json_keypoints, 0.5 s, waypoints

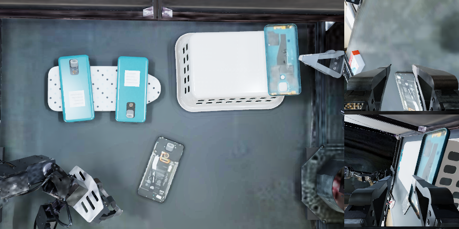R 288 -313 170, 14 97 -21, 21 -23 -95, 31. L -44 102 72, -51 -49 -70, 46 53 -71, 31. Camera 146 4 843, 3 -5 -100, 1 -100 5
{"right": {"points": [270.6, -429.5, 194.9, 282.4, -307.4, 194.5, 293.3, -319.2, 146.0]}, "left": {"points": [17.0, 161.0, 156.7, -32.5, 115.4, 54.0, -56.1, 87.9, 90.6]}}

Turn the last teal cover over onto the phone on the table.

{"right": {"points": [303.7, -463.1, 121.5, 298.0, -343.0, 146.3, 298.1, -343.5, 94.2]}, "left": {"points": [14.2, 161.2, 153.0, -36.1, 117.4, 49.9, -60.5, 89.8, 86.7]}}
